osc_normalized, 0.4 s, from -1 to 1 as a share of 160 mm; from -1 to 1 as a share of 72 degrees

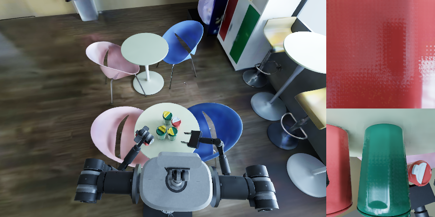R 445 -106 74, 28 84 -46, -95 31 0, 80. L 447 257 73, 29 13 -95, 81 -57 17, 75. Camera -128 49 1456, 53 2 -85, 4 -100 0

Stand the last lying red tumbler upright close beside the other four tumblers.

[0.000, 0.000, 0.000, 0.000, 0.000, 0.000, -1.00, 0.293, 0.029, 0.032, -0.303, -0.214, 0.376, 0.17]
